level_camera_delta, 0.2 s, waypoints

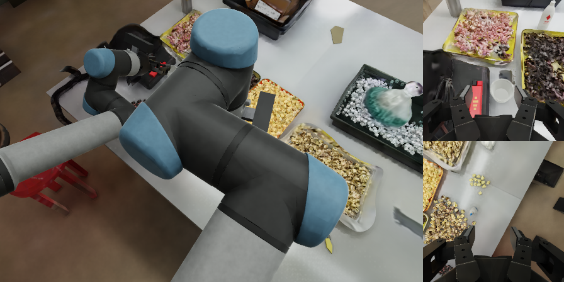R 16 502 238, 0 100 0, -28 0 -96, 50. L -182 736 687, 41 67 62, 83 -1 -55, 60. Camera 822, 0 89 46, 100 0 0

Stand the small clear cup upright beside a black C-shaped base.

R500500500500500500499 L521484494511501493499
